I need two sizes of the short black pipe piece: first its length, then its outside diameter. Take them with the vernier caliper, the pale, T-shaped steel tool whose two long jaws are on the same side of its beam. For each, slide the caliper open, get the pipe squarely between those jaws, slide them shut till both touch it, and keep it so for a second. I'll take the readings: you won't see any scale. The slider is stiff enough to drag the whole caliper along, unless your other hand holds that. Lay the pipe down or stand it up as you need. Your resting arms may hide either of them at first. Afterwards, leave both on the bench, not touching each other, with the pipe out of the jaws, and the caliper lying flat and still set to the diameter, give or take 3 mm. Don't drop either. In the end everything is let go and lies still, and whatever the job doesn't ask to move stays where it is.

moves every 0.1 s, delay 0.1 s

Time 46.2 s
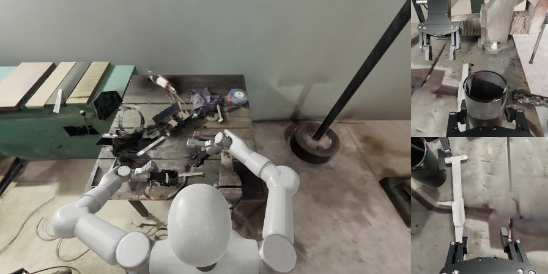C552 R479756401437578498496499600047e572691342 L453758377594533508509500400055e381693307

R487511483499496499500 L502500501501500492490
R485511482499496499500 L501502501501500493490
R491507489 L500501501500500496490
R494506490499498499500 L501500501
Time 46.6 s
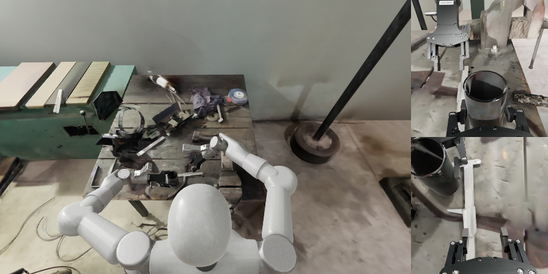C552 R475758397438578496492499600047e571692342 L454759377596525508509500400055e382696309

R494507490 L501500501
R492507489499498499500e498507500
R494506491e498507500 L501499501
R494505491 L501499501
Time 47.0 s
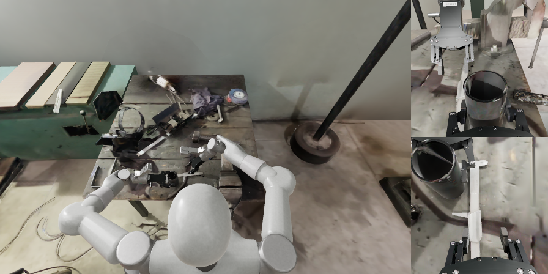C552 R472760393439579494490499599047e570694342 L453760377597525508509500400055e383697309

R495505493499499500500 L502499501
R496504493 L502498501
R496504493499498500500 L501498501501500498490
R497505494 L501499501
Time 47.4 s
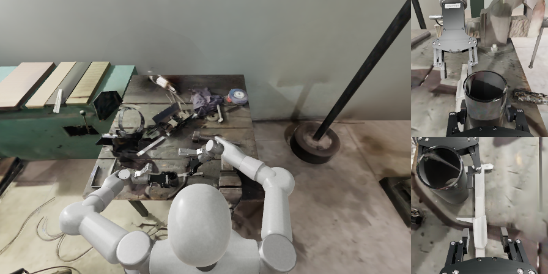C552 R470761391439579493488499599047e569695342 L454760377597524508509500400055e383697309

R498504496
R500503498 L501498501
R500502498 L500498501
R500502498 L501498501
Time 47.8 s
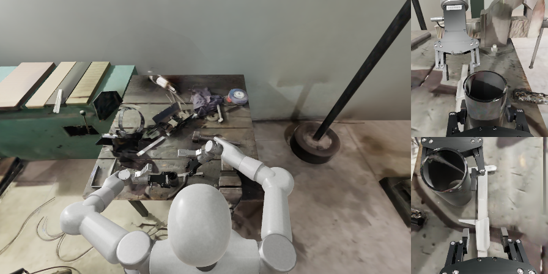C552 R470762391439579493488500599047e569695342 L454760377597523508509500400055e383698310

R500502498
R500502498
hold
hold
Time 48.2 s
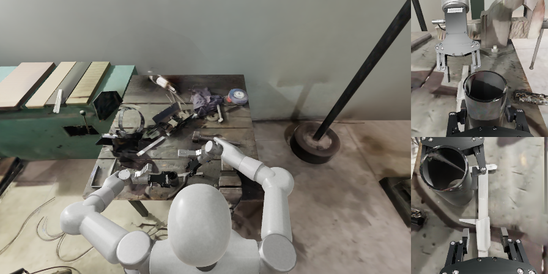C552 R470762390439579492488500599047e569695342 L454760377597523508509500400055e383698310

hold
hold
L500501500500500500516
L500503500500500500516
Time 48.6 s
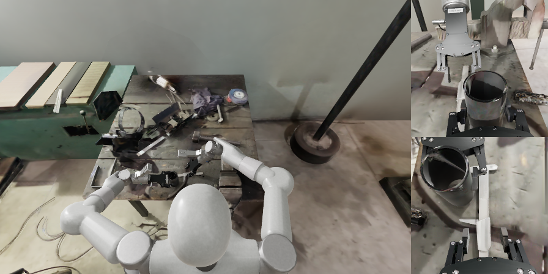C552 R470762390439579492488500599047e569695342 L454760377597523509509500400055e383697310

R500506500 L486503499499500506513
R500511500 L471504497498500513500
R501515500 L469501501499499516500
R501514500 L475501504499498516500
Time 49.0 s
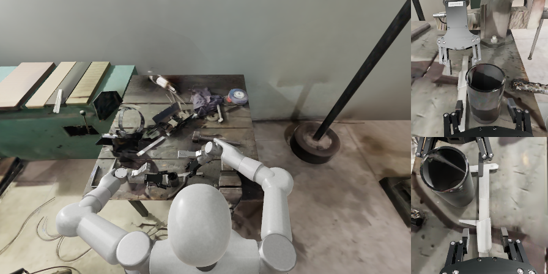C552 R469765390439579492487500599047e568696342 L446761377592537508509500400069e381694307

R501512500 L483502509498497515500
R501509500 L487504511498496515500
R501507501 L492504511499496513500
R501505501 L494504510499496511500
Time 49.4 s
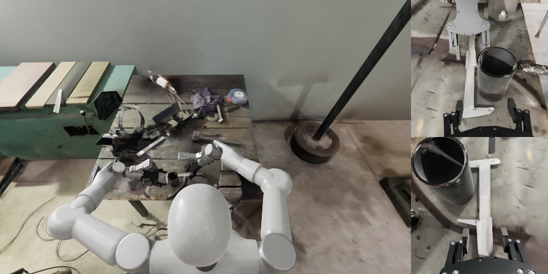C552 R469769390439579492487500599047e568698342 L440762381582556511514500401069e380688305

R501505501 L495504508499497509500
R501503501 L497503504499499505500
R501502500 L498503503499499505500
L496505504499498506500
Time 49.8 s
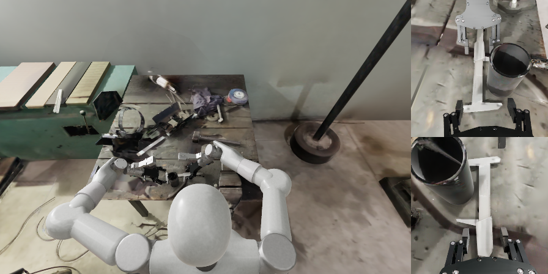C552 R469769390439579492488500599047e567698342 L439763384576563513517500401069e380686305

R501501500 L497504505499498506500
R502501501 L497505505499498507500
R502501501 L497504505499498507500
L497503503499499504500
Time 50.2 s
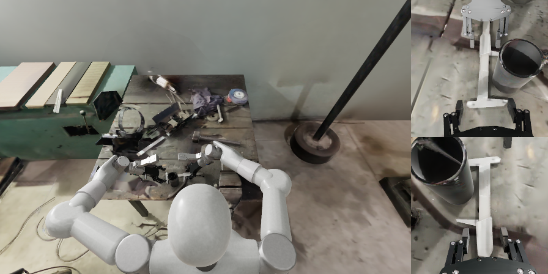C552 R469770390439579492487500599047e567698342 L438764386570570515520500402069e380685306

L498502500
L498503499
L498503499
L498503499
L498503499
L498502499
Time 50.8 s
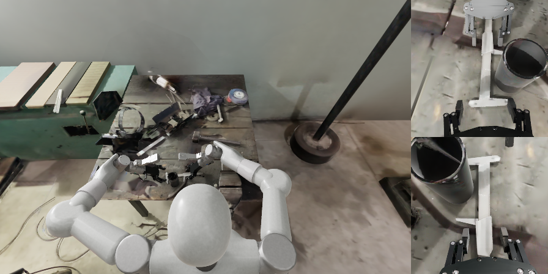C552 R470770390439579492488500599047e567699342 L438764387569570514520500402069e380684307

hold
hold
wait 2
R500500500501501500460 L500504499500500500460
R500500500501501500460 L501507498500500500460
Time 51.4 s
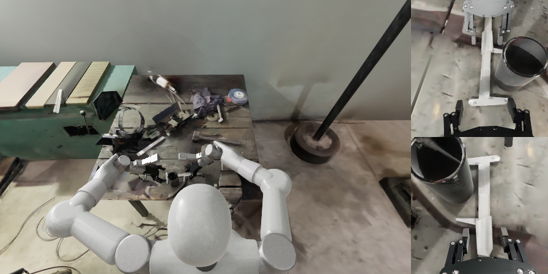C552 R470770391439579493488500599035e568699342 L438765386569571514520500402057e380685307

R499500499500500500465 L501509498500500500460
R499500499500500500477 L502509498500500500470
R499500499500500500477 L501508499500500500482
R499500500500500500477 L501507499500500500493
